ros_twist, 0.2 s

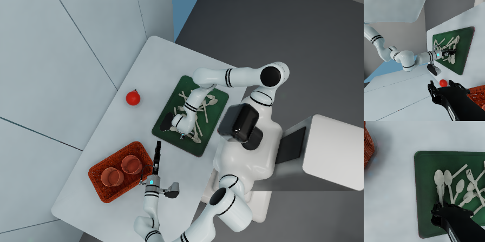R 237 -49 30, -3 -10 -99, -12 -99 11, 17. L 312 110 259, 32 -90 -29, 7 33 -94, 62. Camera 138 242 1312, 11 -26 -96, -92 -39 0

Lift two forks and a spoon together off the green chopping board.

right_twist: {linear: {x: -0.005, y: 0.002, z: -0.022}, angular: {x: 0.04, y: 0.23, z: 0.00}}
right_gripper: {position: 0.017}
left_twist: {linear: {x: 0.000, y: 0.000, z: 0.000}, angular: {x: 0.00, y: 0.00, z: 0.00}}
left_gripper: {position: 0.062}
